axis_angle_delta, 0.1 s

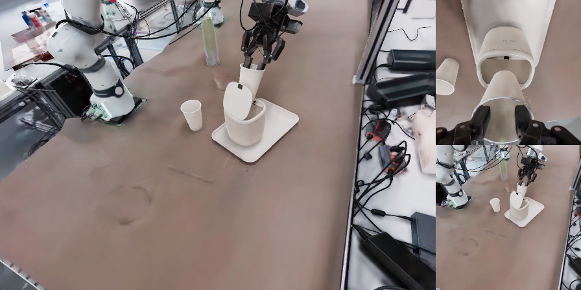R 625 80 257, -18 -60 -78, 95 -31 2, 32. Camera 841 -536 651, -36 56 -75, 90 41 -12

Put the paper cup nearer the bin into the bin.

position: 0.3 0.3 0.8; rotation: 0.15 0.98 -0.10 0.7; gripper: 3.2
